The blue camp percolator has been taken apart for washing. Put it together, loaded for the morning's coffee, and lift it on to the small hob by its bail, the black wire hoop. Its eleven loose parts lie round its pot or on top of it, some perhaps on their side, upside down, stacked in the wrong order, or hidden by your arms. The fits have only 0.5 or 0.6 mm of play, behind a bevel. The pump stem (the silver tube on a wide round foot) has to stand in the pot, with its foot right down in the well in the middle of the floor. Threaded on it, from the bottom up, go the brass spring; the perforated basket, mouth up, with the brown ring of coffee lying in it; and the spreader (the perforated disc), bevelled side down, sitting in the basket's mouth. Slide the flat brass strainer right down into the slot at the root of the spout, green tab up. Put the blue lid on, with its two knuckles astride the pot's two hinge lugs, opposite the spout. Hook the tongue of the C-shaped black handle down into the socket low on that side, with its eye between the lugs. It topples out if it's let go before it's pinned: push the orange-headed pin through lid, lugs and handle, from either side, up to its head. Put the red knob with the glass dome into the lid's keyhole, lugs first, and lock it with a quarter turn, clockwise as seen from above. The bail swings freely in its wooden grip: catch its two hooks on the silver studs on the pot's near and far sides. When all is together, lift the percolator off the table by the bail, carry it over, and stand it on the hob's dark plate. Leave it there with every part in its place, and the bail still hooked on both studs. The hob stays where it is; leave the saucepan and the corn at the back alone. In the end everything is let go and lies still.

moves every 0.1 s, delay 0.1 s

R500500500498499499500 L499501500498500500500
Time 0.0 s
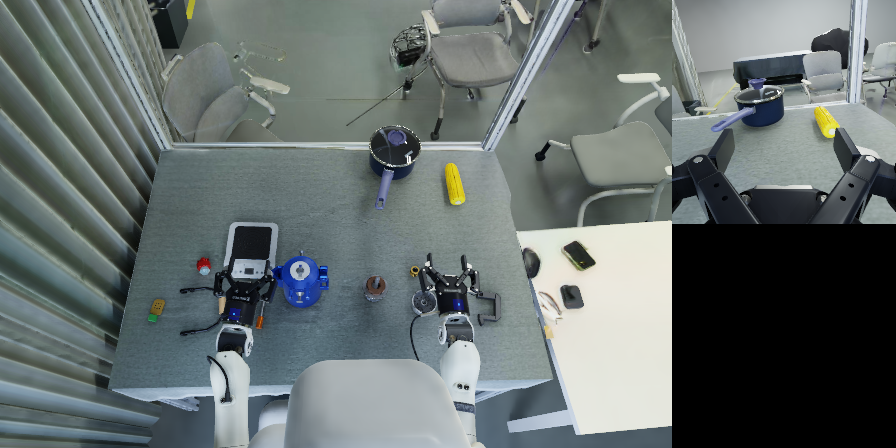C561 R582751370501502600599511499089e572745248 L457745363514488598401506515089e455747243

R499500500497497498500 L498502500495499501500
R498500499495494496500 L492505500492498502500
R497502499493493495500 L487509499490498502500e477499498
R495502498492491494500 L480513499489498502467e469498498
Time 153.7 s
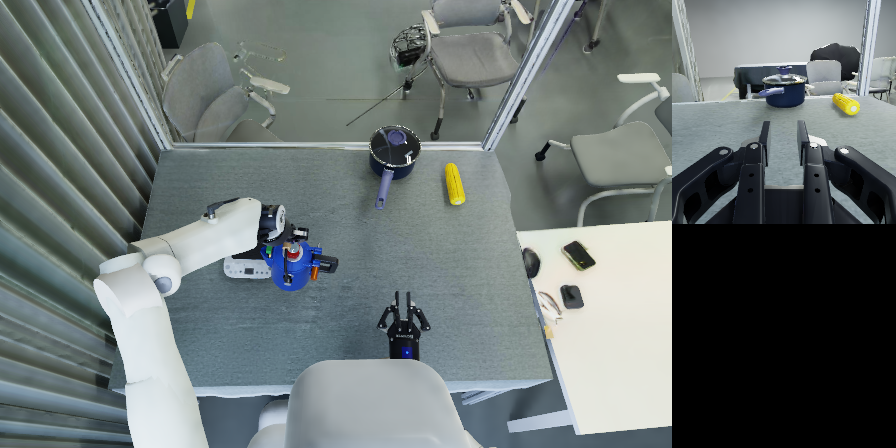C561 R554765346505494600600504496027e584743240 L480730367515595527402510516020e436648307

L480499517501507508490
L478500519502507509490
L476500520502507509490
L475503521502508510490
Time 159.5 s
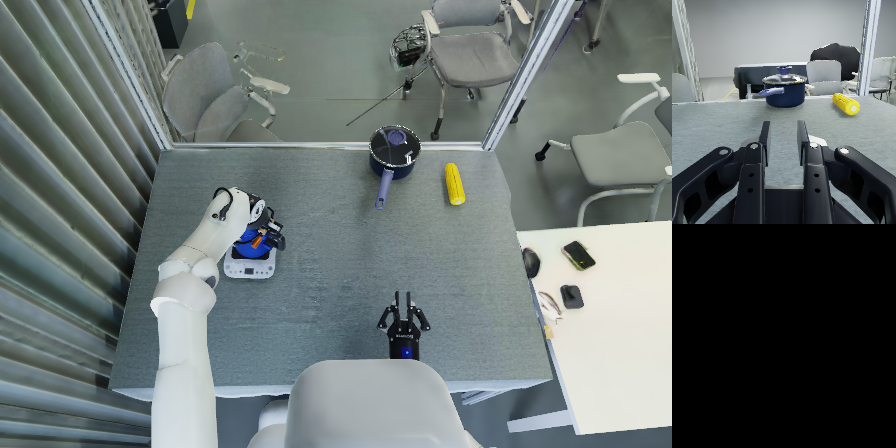C561 R554765346505494600600504496027e584743240 L464751385512596526414497552020e446672313

L506503500499501498490
L506505500499500497490
L507505500
L505502500
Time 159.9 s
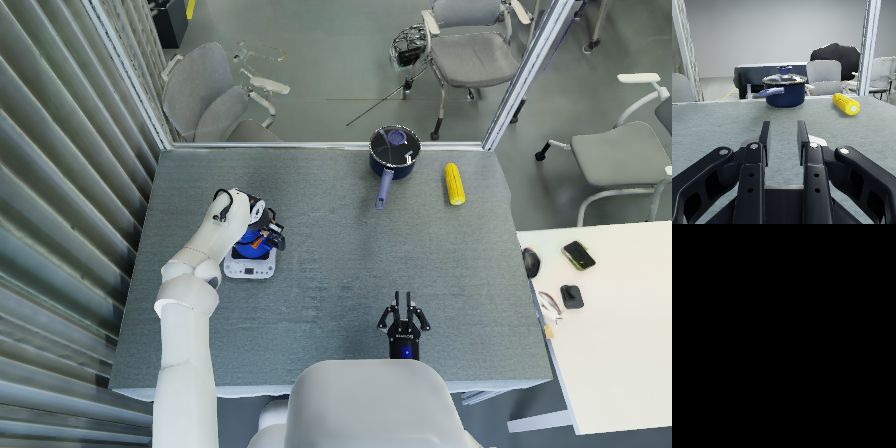C561 R554765346505494600600504496027e584743240 L466753385514596524415500552020e446673313

L504499501
L503498501
L503498502
L502498502
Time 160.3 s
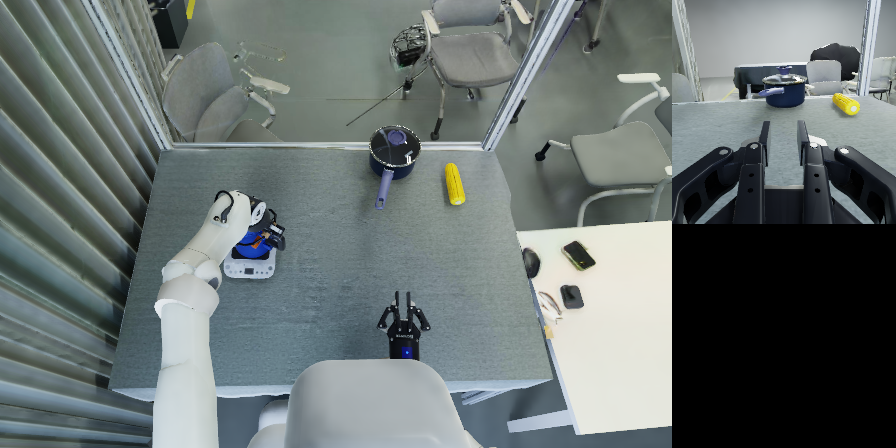C561 R554765346505494600600504496027e584743240 L466753385515596524415500552020e446674313

L502498502
L502498502
hold
hold
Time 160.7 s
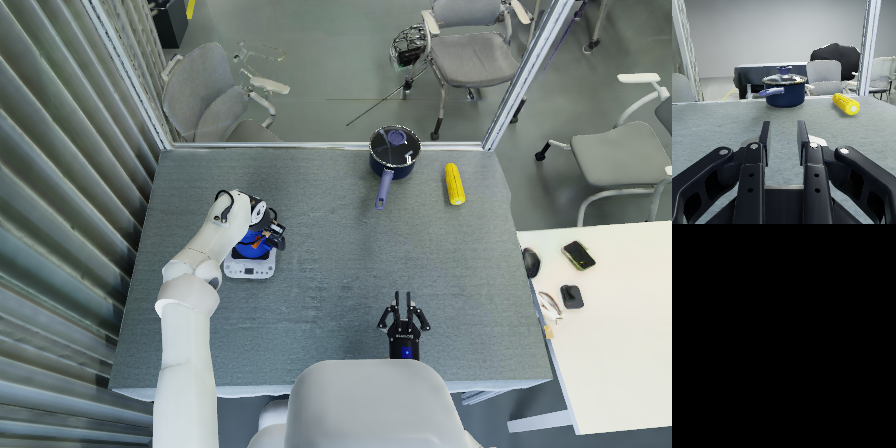C561 R554765346505494600600504496027e584743240 L467753385515596525415500552020e446673313

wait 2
L500500500500500500514
L500500500500500500509
L500500500500500500508
hold
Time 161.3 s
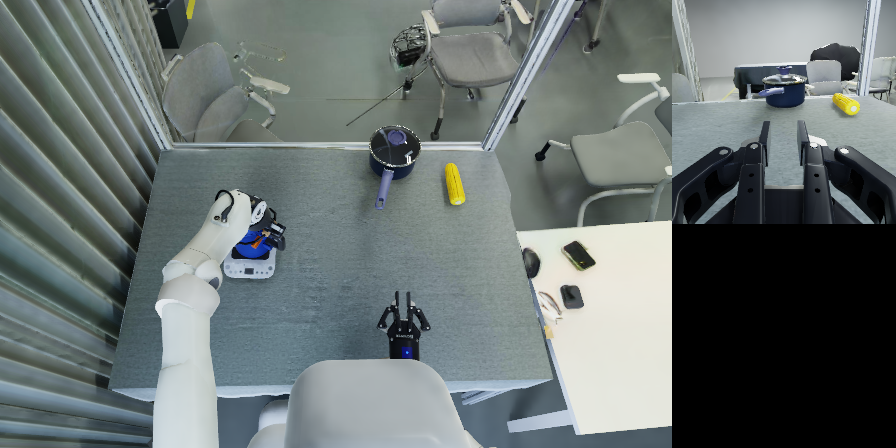C561 R554765346505494600600504496027e584743240 L467753385515596525415500552028e446673313

hold
hold
L499494498
L498487496
L495476495
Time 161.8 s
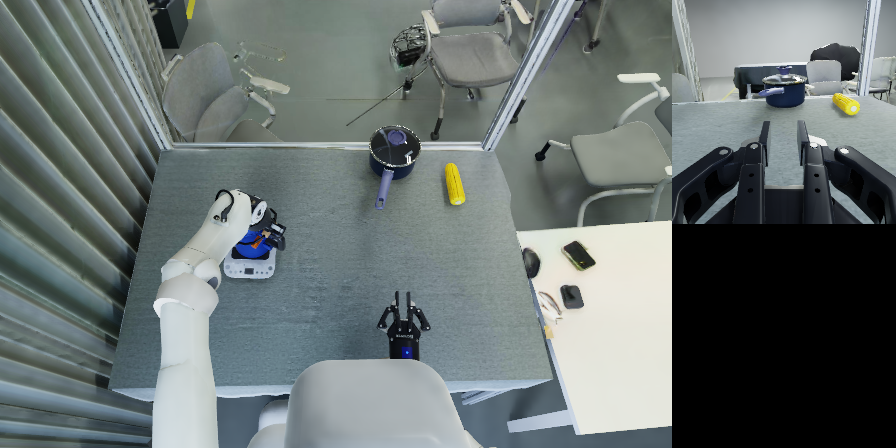C561 R554765346505494600600504496027e584743240 L467751384515596524415500552028e444670312

L493470494
L482467491
L472468487
L465474488
